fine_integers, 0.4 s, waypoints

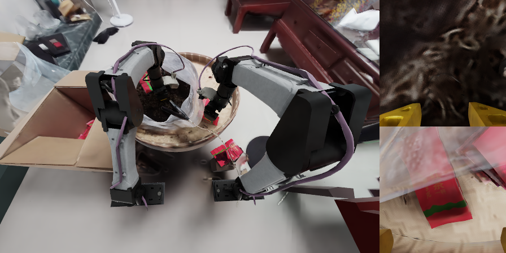R 342 -133 519, 3 6 -100, 79 -61 -1, 82. L 472 134 487, 4 0 -100, -92 -38 -3, 36. Camera 49 8 981, 42 -4 -91, -4 -100 2
34174,-13315,51945,-27823,-13743,-887,8151,47209,13432,48690,-25919,17388,-499,3618

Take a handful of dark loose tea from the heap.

33945,-13180,46601,-28003,-13365,-920,8012,47307,13339,46079,-25955,17414,-394,3488
